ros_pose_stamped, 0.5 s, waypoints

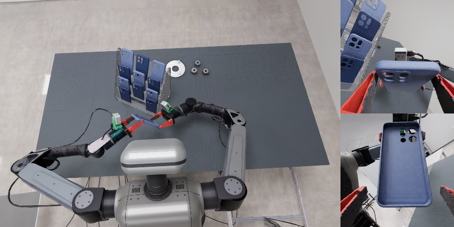R 340 17 228, -45 86 24, 60 49 -63, 98. L 344 98 297, 58 -81 -8, -61 -49 62, 71. Camera 79 -44 1141, 32 -2 -95, -8 -100 -1
right_pose: {position: {x: 0.3396, y: 0.0167, z: 0.2284}, orientation: {x: -0.482, y: -0.383, z: -0.150, w: 0.774}}
right_gripper: {position: 0.0978}
left_pose: {position: {x: 0.3436, y: 0.0981, z: 0.2968}, orientation: {x: 0.727, y: -0.101, z: 0.467, w: 0.494}}
left_gripper: {position: 0.0711}

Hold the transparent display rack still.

right_pose: {position: {x: 0.3816, y: -0.0439, z: 0.2285}, orientation: {x: -0.542, y: -0.426, z: -0.153, w: 0.708}}
right_gripper: {position: 0.0746}
left_pose: {position: {x: 0.3564, y: 0.1039, z: 0.2891}, orientation: {x: 0.741, y: -0.104, z: 0.476, w: 0.462}}
left_gripper: {position: 0.0576}
